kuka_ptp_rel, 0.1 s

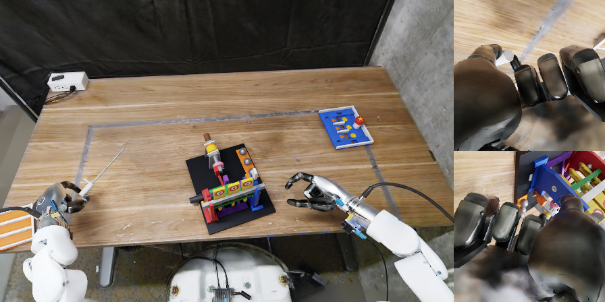R joints -97 -33 16 -118 -1 15 22, 369 -177 121, 6 90 -42, -98 14 16, 36, tips -20 -143 240, -19 -188 241, 3 -143 142, 23 -147 143, 40 -148 124. L joints 88 14 -18 -126 48 27 -17, 456 436 71, 43 -24 -87, 54 84 4, 15, tips -40 154 229, -41 178 229, -19 151 138, 1 153 133, 18 163 120. Camera 34 36 875, 55 -5 -83, -10 -100 0

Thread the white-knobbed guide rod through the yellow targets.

R: GRIP(37.8)
L: PTP_REL {A1 2.32, A2 0.22, A3 -0.91, A4 -1.06, A5 -1.22, A6 -2.66, A7 0.49}
L: GRIP(0.0)
